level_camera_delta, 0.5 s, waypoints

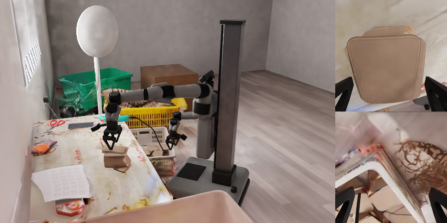R 40 1099 2231, 0 100 -4, -41 -4 -91, 89. L -283 741 1532, 0 100 -1, 13 1 99, 89. Base. Camera 859, 0 34 94, 100 0 0

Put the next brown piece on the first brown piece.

R500500500500500500499 L501518499500500500501 B500500500
